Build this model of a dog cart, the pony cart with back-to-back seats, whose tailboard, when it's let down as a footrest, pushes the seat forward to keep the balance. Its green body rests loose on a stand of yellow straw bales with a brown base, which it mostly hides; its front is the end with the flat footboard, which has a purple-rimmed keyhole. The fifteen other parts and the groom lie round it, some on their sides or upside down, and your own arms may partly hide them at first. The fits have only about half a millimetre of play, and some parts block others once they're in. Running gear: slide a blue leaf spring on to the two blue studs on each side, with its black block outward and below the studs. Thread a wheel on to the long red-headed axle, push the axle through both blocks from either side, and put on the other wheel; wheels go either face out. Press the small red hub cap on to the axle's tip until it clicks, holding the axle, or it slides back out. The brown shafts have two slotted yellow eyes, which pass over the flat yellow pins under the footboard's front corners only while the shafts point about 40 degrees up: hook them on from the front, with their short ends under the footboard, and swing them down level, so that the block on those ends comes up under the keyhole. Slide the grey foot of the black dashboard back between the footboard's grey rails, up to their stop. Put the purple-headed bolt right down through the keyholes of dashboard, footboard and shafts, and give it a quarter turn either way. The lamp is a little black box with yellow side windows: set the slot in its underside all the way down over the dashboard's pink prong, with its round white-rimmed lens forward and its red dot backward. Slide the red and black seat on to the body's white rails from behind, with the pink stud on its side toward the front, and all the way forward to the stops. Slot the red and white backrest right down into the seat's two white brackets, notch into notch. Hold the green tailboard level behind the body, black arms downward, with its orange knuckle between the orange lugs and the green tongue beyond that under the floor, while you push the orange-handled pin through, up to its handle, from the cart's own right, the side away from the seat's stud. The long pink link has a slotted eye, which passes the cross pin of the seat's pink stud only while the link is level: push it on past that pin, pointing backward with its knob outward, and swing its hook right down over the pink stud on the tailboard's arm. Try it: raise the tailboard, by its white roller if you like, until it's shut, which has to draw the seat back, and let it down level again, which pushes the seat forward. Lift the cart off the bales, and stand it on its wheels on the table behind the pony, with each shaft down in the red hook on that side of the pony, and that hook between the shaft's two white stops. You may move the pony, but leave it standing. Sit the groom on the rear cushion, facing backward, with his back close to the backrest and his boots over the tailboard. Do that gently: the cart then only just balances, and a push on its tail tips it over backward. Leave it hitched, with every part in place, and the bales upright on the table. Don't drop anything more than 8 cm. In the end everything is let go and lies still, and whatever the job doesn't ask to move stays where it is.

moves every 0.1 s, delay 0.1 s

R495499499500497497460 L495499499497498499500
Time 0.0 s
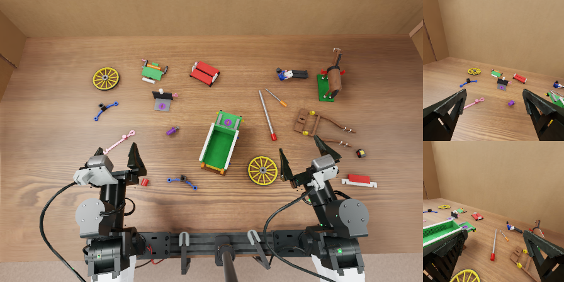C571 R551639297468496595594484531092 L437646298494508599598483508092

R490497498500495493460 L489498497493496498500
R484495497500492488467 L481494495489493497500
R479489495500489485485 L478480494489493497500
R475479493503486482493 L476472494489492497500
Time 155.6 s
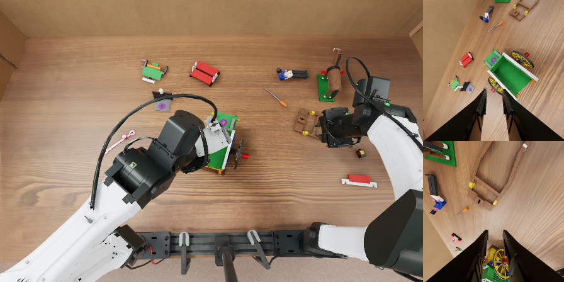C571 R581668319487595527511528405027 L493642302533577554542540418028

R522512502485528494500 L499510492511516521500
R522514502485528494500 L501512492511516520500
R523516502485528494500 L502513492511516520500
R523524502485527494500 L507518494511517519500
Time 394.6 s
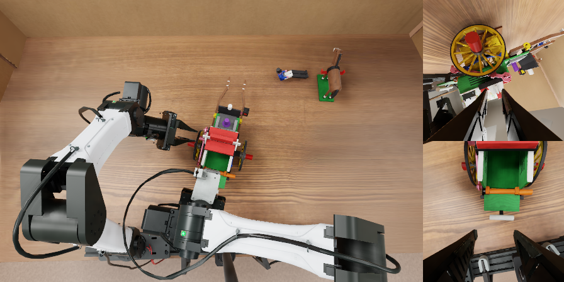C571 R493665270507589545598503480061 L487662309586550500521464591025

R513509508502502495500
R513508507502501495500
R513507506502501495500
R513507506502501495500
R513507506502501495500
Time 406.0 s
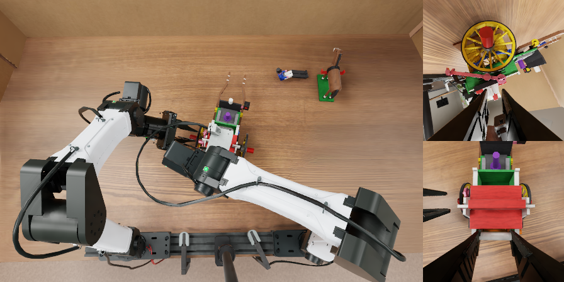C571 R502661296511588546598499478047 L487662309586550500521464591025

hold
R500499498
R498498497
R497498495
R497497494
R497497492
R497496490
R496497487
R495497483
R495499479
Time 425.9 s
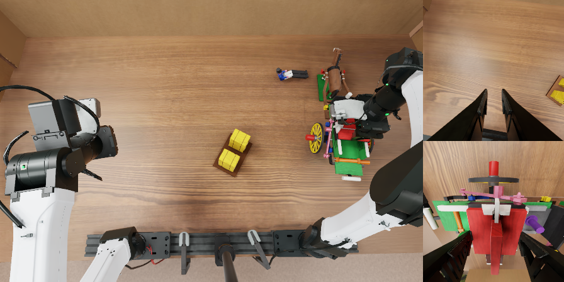C571 R599661314498600492508508599071 L431639302491585552599500517025

R501481515508498498490
R502479514509498498490
R502479514509498498490
R501479513508498498490
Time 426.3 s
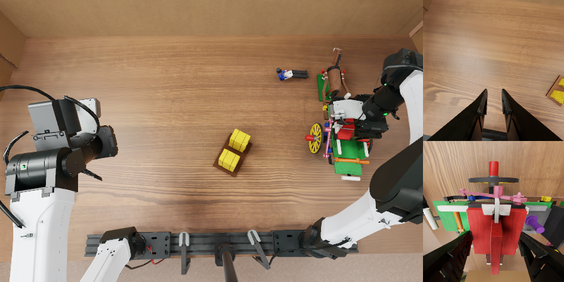C571 R599662314498600492508508599071 L431639302491585552599500517025

R501479512508498499490
R501480512508498499490
R500484509506498499490
R498488505505499500490
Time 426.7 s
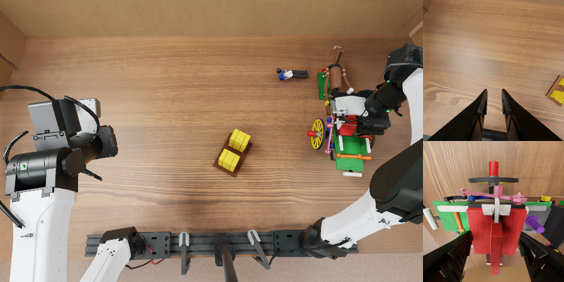C571 R600660317500600496508504600071 L431639302491585552599500517025

R498491502503499500490
R497493500
R498493500
R498494500
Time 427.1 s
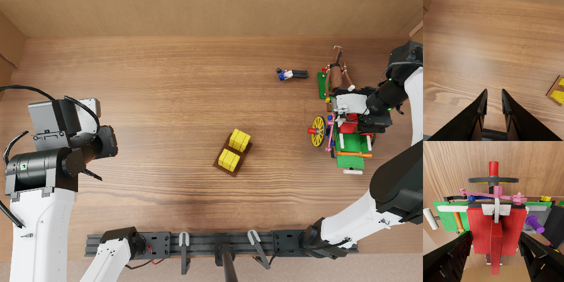C571 R600658318500600498508502600071 L431639302491585552599500517025

R498496500
R499498499
hold
hold
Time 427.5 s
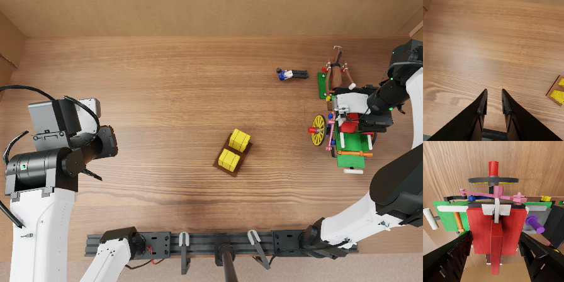C571 R600657318500600499507501600071 L431639302491585552599500517025

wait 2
R501502500
R501503501
R502505501
R503506502501500501490
R503509502
R503511502
R502513500
R501516498
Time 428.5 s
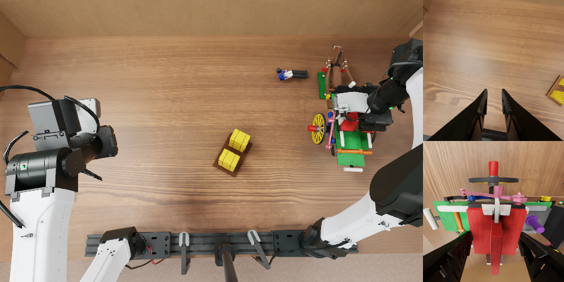C571 R600657319500600502506498600071 L431639302491585552599500517025

R501519496
R500521494497500501490
R499523492496500502490
R499523490495501502490
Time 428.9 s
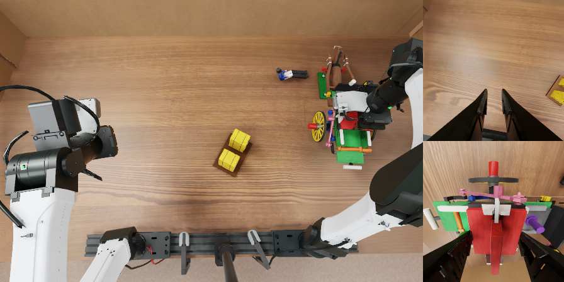C571 R600658321501600504506496600071 L431639302491585552599500517025

R499522491495501502490
R499522492496501502490
R499521491496501502490
R499521491495501502490
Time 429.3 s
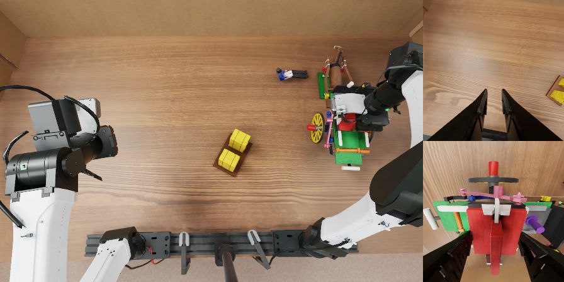C571 R600661321501600504505496600071 L431639302491585552599500517025

R499520490495501502490
R499520490494501502490
R499520489494501502490
R499519489494501502490
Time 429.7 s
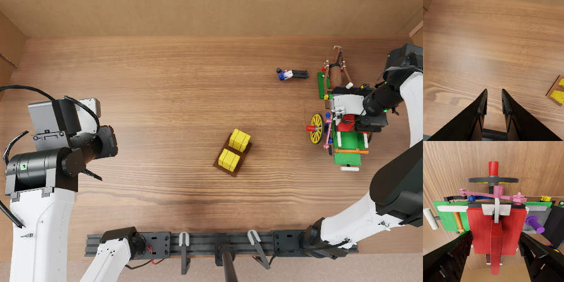C571 R600662321501600504505496600071 L431639302491585552599500517025

R499518489494501502490
R499518490494501502490
R500518490495501502490
R500518490495501502490
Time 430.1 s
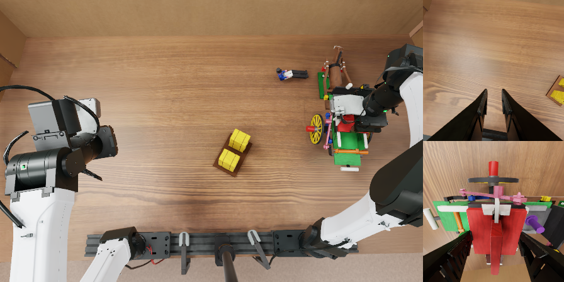C571 R600662320501600503505497600071 L431639302491585552599500517025

R499515492495501502490
R500510496497501501490
R500508498
R500507498
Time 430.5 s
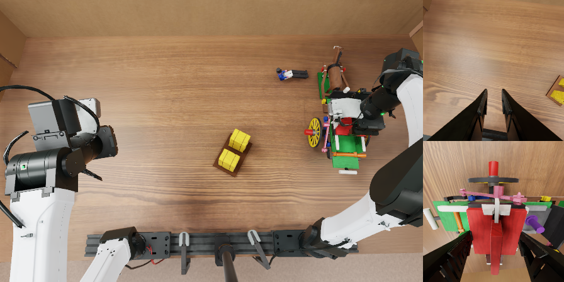C571 R600664319500600501505499600071 L431639302491585552599500517025

R500506498
R500505498
R501504498
R501503498
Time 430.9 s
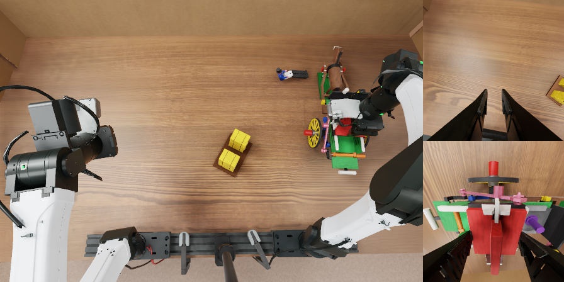C571 R600665319499600501505500600071 L431639302491585552599500517025

R500503498
R501503499
R501504498
R502504499
R502504499
R502504499
R502504499
R502504499
R502504499
R502504499
R502504499
R502504499
R502504499
R502503499
R501502499
R500500500
R500500501
R501500501
R501500503
R502500504
R502500504
R502500503
R501500503
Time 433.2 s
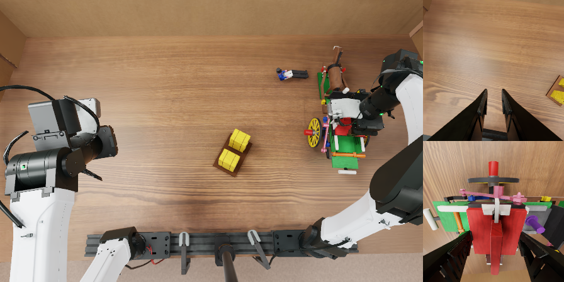C571 R600665319499600500506500600071 L431639302491585552599500517025

R501500503
R501500503
R502500503
R501500503
R501500503
R501499501
R500498499
R500498500500500500522
R500498500500500500522
R500498500500500500518
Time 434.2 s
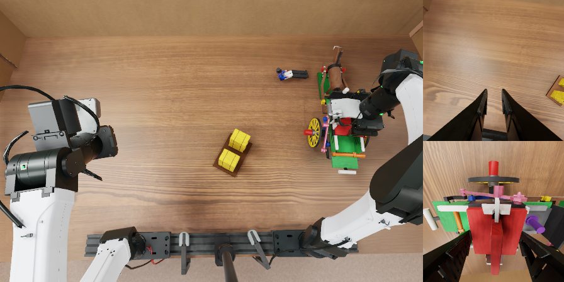C571 R600665319499600500506500600073 L431639302491585552599500517025

R498496501
R497494501
R497493501
R497490501
R498487501
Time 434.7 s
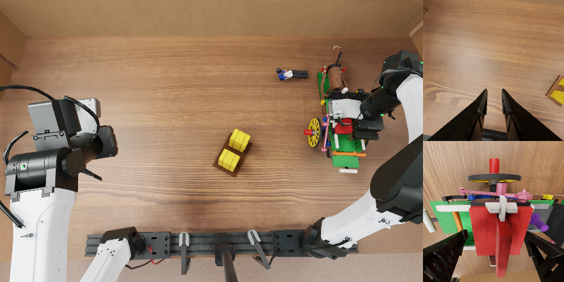C571 R600666319499600500507500600091 L431639302491585552599500517025

R498481502
R499475505503499499500
R500466508504499498500
R501461509505499498500
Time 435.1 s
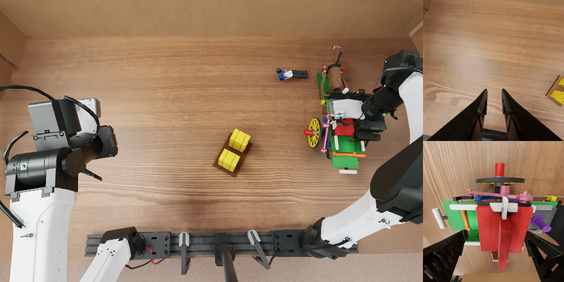C571 R600663316497600496507505600091 L431639302491585552599500517025

R501469510505499498500
R501480510506499497500
R500488507504499498500
R500490506504499498500
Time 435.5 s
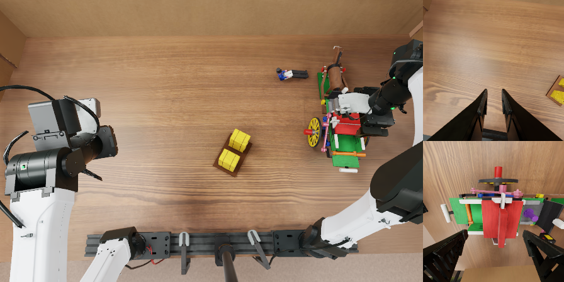C571 R600657317498600497507503600091 L431639302491585552599500517025

R500490506504499498500
R500490506504499498500
R501490506504499498500
R501491505503500498500
R500493503
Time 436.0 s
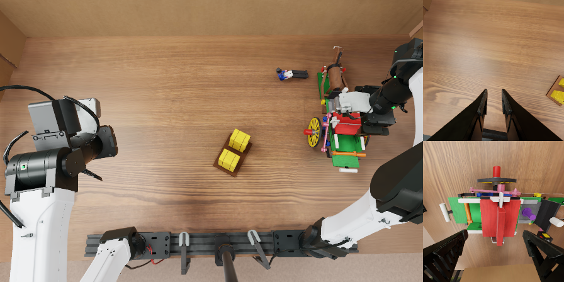C571 R600656318498600498507502600091 L431639302491585552599500517025

R499495501
R499496500
R499496500
R499497500
R499497500
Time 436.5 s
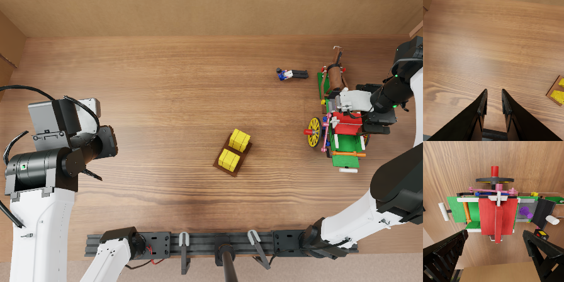C571 R600655319499600500507501600091 L431639302491585552599500517025

hold
hold
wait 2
R498489500
R497479501
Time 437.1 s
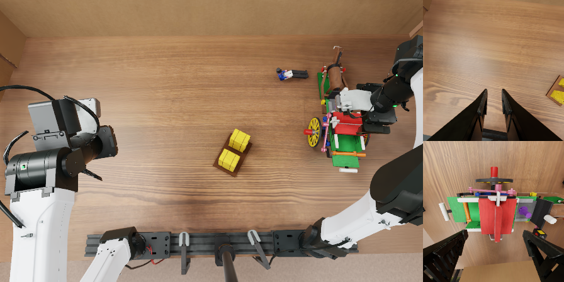C571 R600654319499600500507500600091 L431639302491585552599500517025

R490473514504501500500
R483475525507503500500
R476492531508506502460
R474511533507508504460
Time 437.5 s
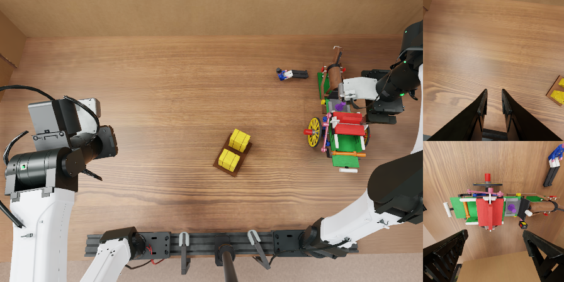C571 R598644322501600506506494600091 L431639302491585552599500517025

R473523532506510506462
R471529530504510508480
R468536526502511510491
R469539525501511511500
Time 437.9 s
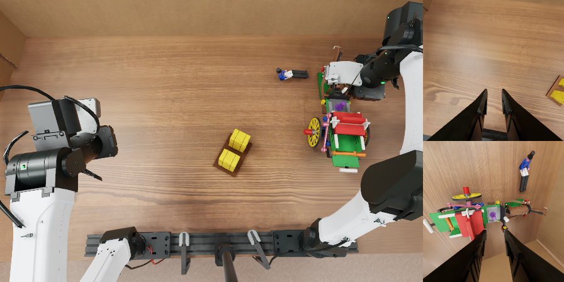C571 R590642334503598521512478597032 L431639302491585552599500517025

R468540524500511512500
R468541525500511512500
R467542525499511513500
R467542524499511514500
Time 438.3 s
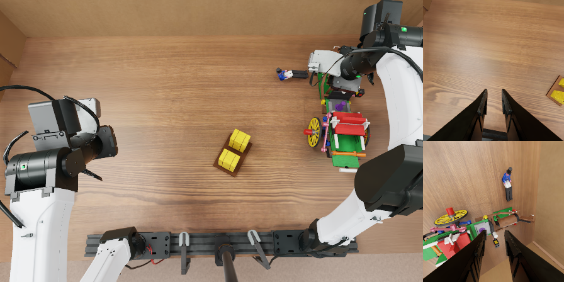C571 R581645346500594533522467592032 L431639302491585552599500517025

R467542524499511515500
R468542523499511515500
R468543523498510515500
R468544523497510515500
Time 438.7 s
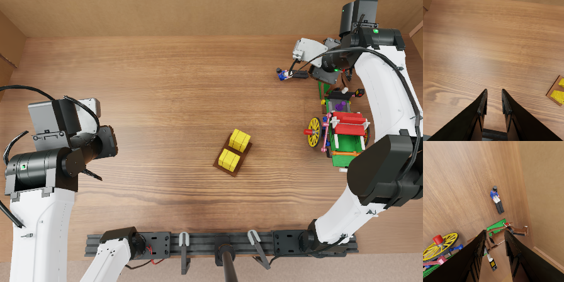C571 R570649359494589545536460584032 L431639302491585552599500517025

R468545523497510515500
R472548522496508514500
R478548519495506512500
R484548515494504510500
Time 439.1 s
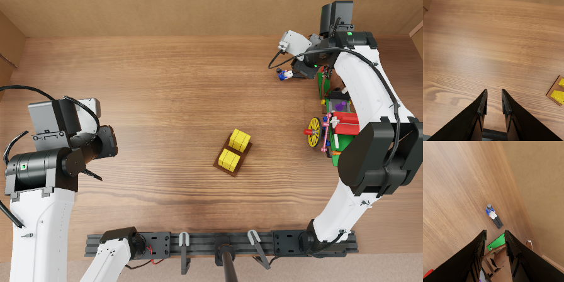C571 R561655368488585551547460579032 L431639302491585552599500517025

R486543514495503508500
R488533511496502506500
R490529508497501505500
R493527508497500504500
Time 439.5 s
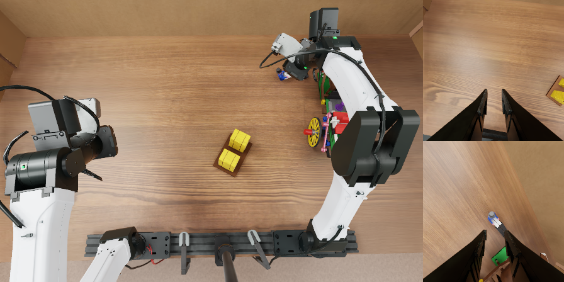C571 R558662372486585550552464577032 L431639302491585552599500517025

R494528507497499504500
R494531506496499503500
R494530505496499503500
R494529505496499503500
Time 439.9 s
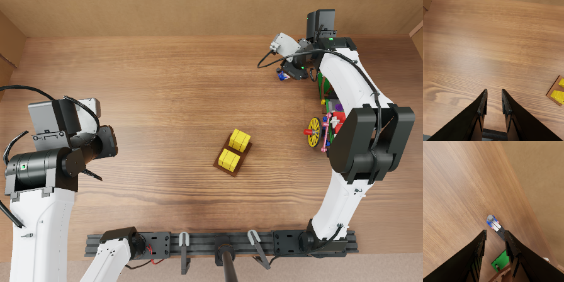C571 R558665374485585551553463576032 L431639302491585552599500517025

R494528506496499503500
R495526505497499503500
R495524503497499503500
R495522501496498503500
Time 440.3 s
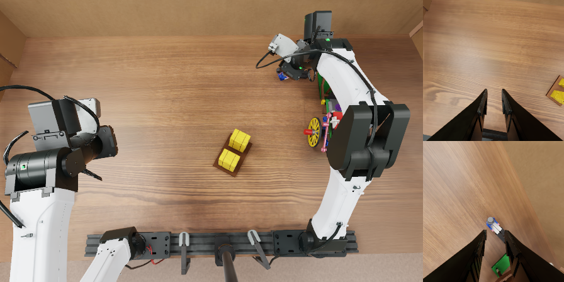C571 R557667376485585551553463576032 L431639302491585552599500517025

R495523499496498503500
R495523500496498503500
R496523499496498502500
R497520499496499502500
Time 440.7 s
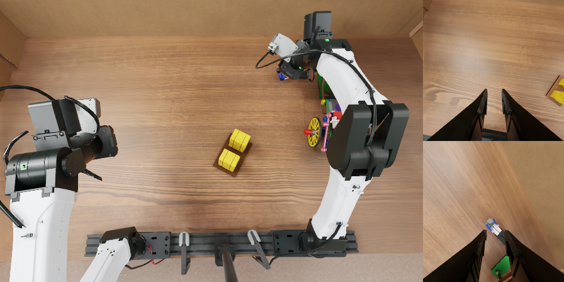C571 R557668376484585551553464577032 L431639302491585552599500517025

R498512499497499501500
R499505500
R499500500
hold
